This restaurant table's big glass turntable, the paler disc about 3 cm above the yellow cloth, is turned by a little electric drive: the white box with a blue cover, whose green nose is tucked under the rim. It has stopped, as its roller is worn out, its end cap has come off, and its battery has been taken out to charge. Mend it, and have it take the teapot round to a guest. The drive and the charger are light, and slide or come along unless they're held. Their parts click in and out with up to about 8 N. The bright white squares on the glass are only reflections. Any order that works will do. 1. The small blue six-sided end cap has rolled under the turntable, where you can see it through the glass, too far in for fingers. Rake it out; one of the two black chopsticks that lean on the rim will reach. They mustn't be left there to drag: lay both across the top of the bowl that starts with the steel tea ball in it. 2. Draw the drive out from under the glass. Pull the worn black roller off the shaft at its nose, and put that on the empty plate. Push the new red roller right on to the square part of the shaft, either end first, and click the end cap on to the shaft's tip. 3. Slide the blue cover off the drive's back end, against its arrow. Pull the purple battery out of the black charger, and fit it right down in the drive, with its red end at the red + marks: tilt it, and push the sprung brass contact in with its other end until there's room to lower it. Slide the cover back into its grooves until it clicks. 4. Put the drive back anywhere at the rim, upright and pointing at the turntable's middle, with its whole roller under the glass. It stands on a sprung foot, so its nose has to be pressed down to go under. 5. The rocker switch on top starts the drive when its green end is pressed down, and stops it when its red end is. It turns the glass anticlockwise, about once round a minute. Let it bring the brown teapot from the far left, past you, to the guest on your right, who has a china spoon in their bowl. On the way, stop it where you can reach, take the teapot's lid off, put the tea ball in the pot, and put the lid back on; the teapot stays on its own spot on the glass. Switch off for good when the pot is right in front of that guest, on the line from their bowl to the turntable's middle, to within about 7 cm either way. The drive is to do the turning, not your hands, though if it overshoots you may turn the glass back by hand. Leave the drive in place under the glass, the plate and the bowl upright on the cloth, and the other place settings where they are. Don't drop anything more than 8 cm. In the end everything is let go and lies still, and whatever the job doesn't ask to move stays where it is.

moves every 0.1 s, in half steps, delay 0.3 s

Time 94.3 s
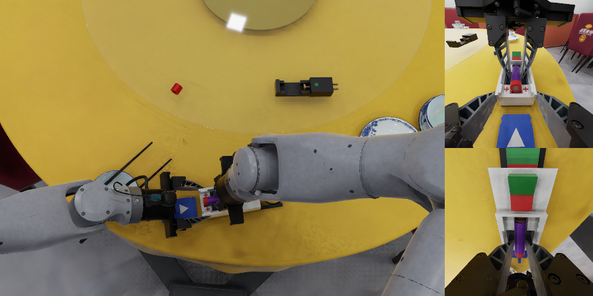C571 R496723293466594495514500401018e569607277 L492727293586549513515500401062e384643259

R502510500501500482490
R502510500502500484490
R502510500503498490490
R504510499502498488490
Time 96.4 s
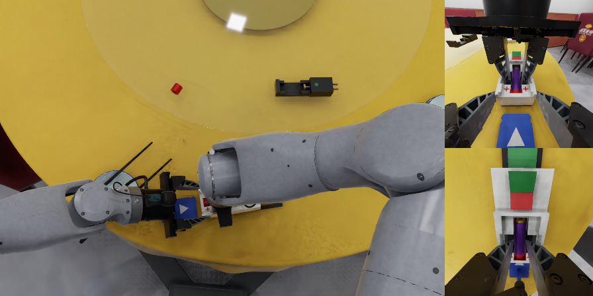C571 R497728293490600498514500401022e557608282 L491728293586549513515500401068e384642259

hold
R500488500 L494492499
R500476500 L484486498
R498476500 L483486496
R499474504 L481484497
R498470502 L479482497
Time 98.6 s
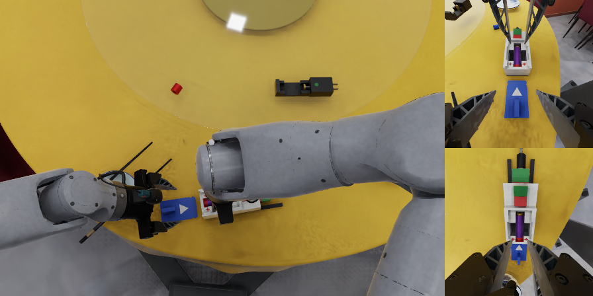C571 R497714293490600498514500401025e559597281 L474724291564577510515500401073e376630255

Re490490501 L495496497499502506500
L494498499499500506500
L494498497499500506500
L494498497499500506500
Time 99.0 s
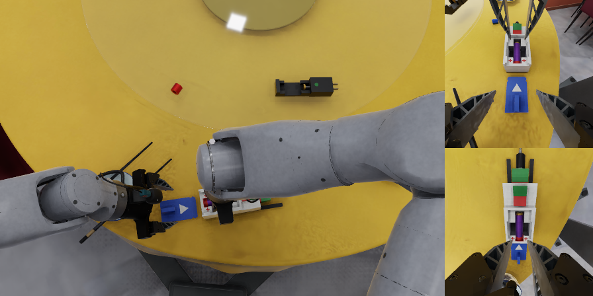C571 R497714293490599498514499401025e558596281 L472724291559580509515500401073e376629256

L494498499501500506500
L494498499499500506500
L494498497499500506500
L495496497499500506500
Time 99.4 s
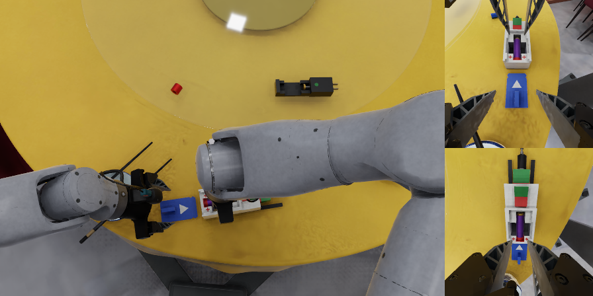C571 R497714293490600498514500401025e558596281 L471724290555583508515500401073e376629256

L495496497499502506500
L496498499
hold
hold
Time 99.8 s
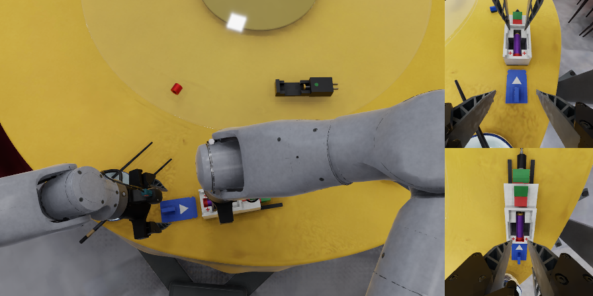C571 R497714293490599498514500401025e558596281 L469724290551586508515500401073e376628256

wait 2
R500500498e500500500
R500500498498504500500e502500500
R499502496496508503500e502500500
R501502496494512503500e504500499
R503502494492514503500e506500497
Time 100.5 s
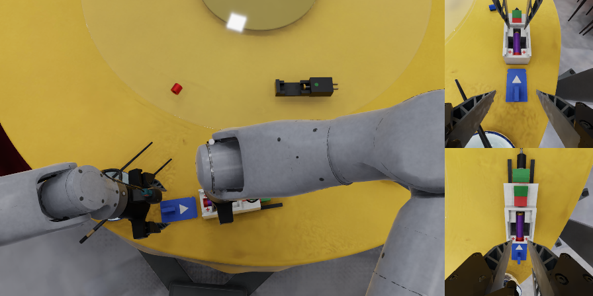C571 R497714293490599498514499401025e558596281 L468723290550586507515500401073e376628256

R503500494492518503500e508500497
R503500494491524505500e510500497
R501500494489526506500e510500497
R503500494489528506500e510500497
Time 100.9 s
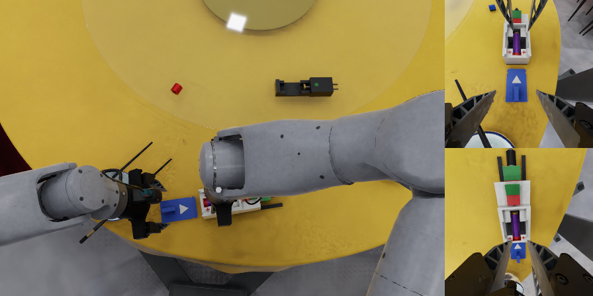C571 R496714291488599494506495400025e558596280 L468723290550586507515500401073e376628256

R501500496487532506500e510500497
R501500496486536504500e512500496
R502500500486538504500e511500494
R502500498485540506500e513500494
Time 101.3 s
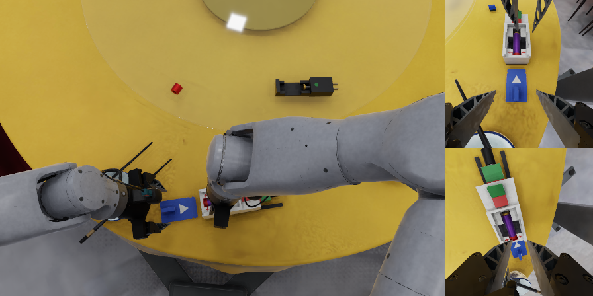C571 R496714289482598488487486402025e560596280 L468723290550586507515500401073e376628256

R503498504485544506500e515500494
R505498507486546504500e515500492
R505498509486546504500e515500492
R506498511484548504500e515500492
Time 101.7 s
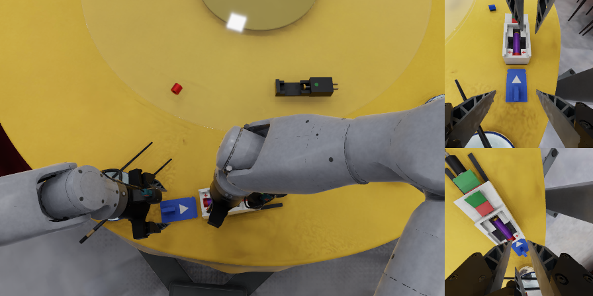C571 R496714287474595483462474411025e562596279 L468723290550586507515500401073e376628256

R508498515482552502500e515500492
R512500516482554500500e515500492
R515500518484554500500e515500492
R517500520484554500500e517500492
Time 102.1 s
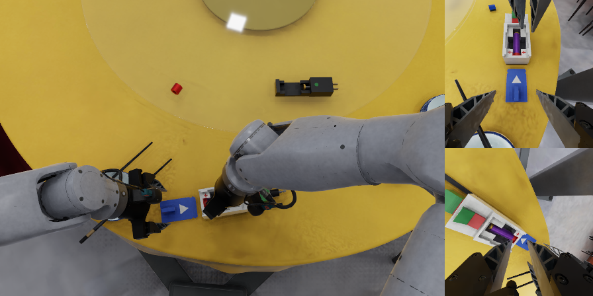C571 R496713289465592483435463433025e565596277 L468723290550586507515500401073e376628256

R519502520482554500500e517500492
R523502521480554499500e515500492
R525504519479554497500e515500492
R527504518479554497500e517500490
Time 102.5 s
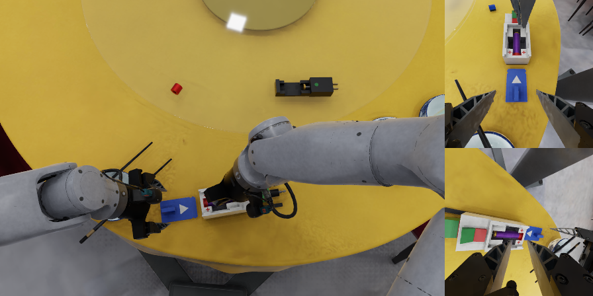C571 R498713291458590486416456469025e568595276 L468723290550586507515500401073e376628256

R528504514479554497500e517500490
R529502516479554497500e517500490
R528502512477552497500e515500490
R528502510476550499500e515500490
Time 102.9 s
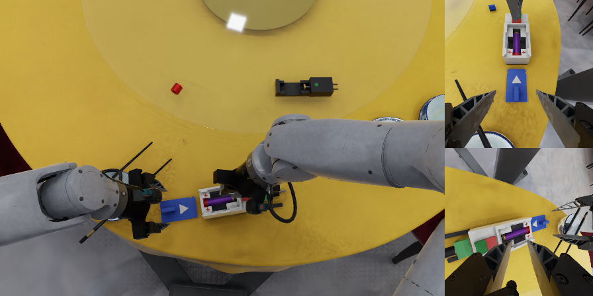C571 R502714294455589489411456510025e570596274 L468723290550586507515500401073e376628256

R527504508476550499500e515500490
R527502506477548497500e515500490
R525502503476546499500e513500490
R521500503476544501500e513500490
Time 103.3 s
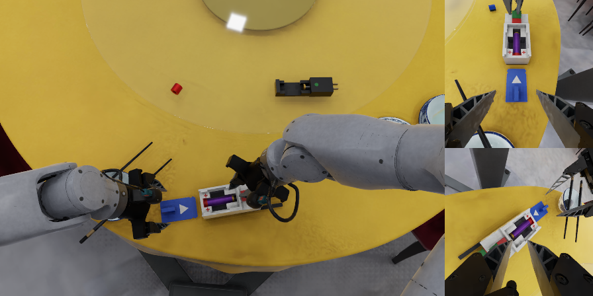C571 R507714296452587491422462550025e573596273 L468723290550586507515500401073e376628256

R523500503478540499500e513502490
R518498501478538501500e513500490
R514496502478536501500e511500492
R514498502480534501500e509500493
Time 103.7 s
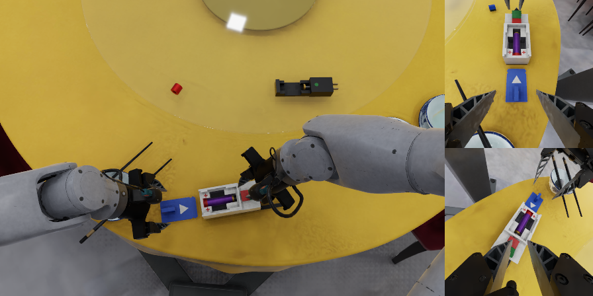C571 R511715296450586491442474578025e576596271 L468723290550586507515500401073e376628256

R510496501482530502500e509500493
R512496500484528502500e509500493
R508496503486524504500e507500493
R506496501486520504500e507500495
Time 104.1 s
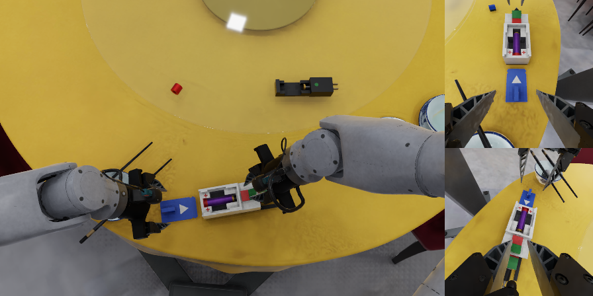C571 R514714296446584491464487592025e577596269 L468723290550586507515500401073e376628256

R506496501488518502500e505502495
R506498501490514501500e505500495
R502498502494510503500e504500497
R502498502498506502500e502500498
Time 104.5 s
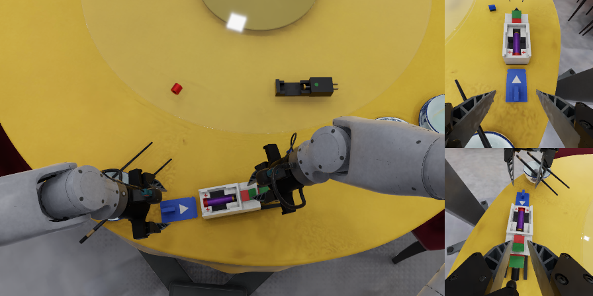C571 R515713296443582491480496598025e579596268 L468723290550586507515500401073e376628256

Re502500498
hold
hold
hold
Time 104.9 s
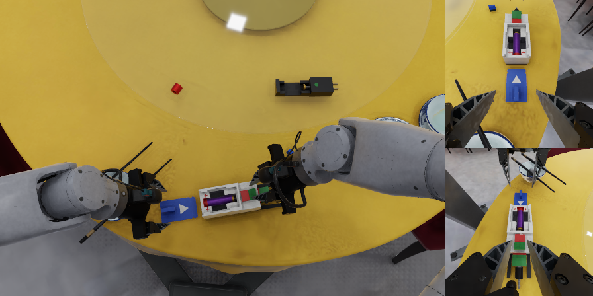C571 R516713296442581491485500599025e579596268 L468723290550586507515500401073e376628256

hold
R498500502500502500540
R498500502500502500540
R500500500500500500540
R500500500500500500520
R500500500500500500508
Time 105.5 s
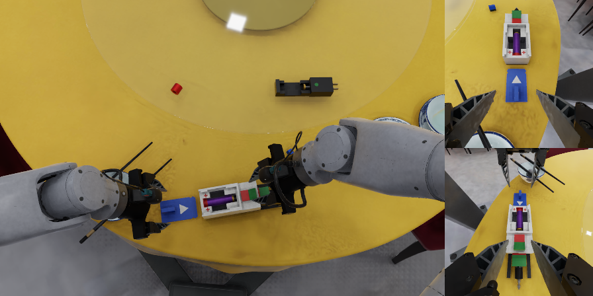C571 R516713296442581492486500599048e579596268 L468723290550586507515500401073e376628256

hold
hold
hold
R500512500
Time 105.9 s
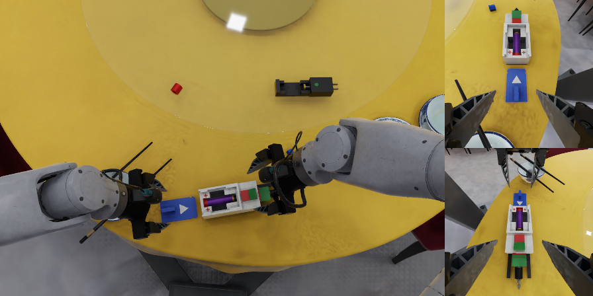C571 R515713296442581492486500599077e579596268 L468723290550586507515500401073e376628256

R500524498
R500528498
R500526498
R500524500
R500524500
R500520500
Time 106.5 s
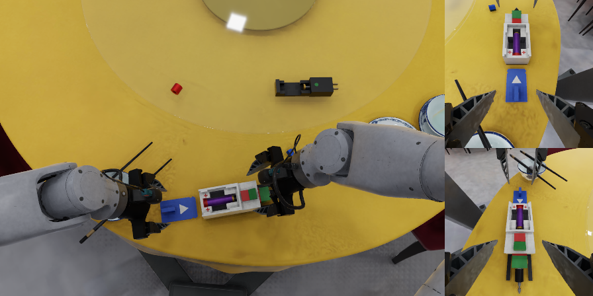C571 R515716296442581492486500599077e579598269 L468723290550586507515500401073e376628256

R500518498
R500518500
R500516500
R500516500
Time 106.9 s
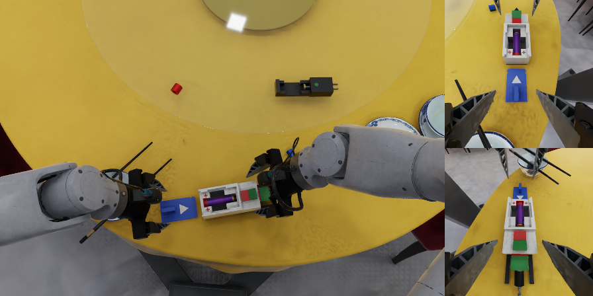C571 R515720296442581492486500599077e578601270 L468723290550586507515500401073e376628256

R498514500
R498512500
R500508500
R500508500
